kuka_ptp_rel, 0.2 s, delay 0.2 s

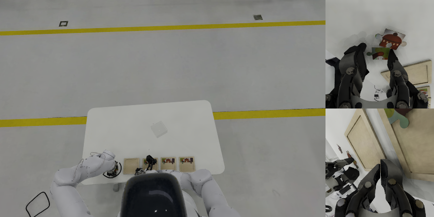R joints -46 -88 -19 -59 71 8 -20, 363 144 12, 41 54 -73, -44 -58 -68, 0. L joints 23 -53 33 -69 -101 39 8, 378 298 12, -2 1 -100, 89 -46 -2, 34. Camera 27 -28 1445, 50 -2 -87, -7 -100 -1

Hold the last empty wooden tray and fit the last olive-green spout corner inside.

L: PTP_REL {A1 0.03, A2 0.06, A3 0.01, A4 -0.12, A5 0.00, A6 0.00, A7 0.05}
L: GRIP(29.3)
